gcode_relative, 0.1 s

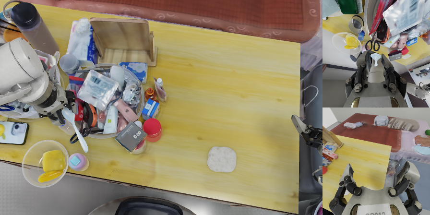R 456 -342 237, 92 26 -29, 28 -96 1, 126. L 357 286 190, 0 -14 -99, 64 -76 11, 29. Camera 172 2 890, 33 6 -94, 17 -98 0

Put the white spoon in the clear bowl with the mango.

T2 G91 G1 X-10.7 Y10.5 Z-1.6 A0.4 B-0.1 C4.2 S0.0
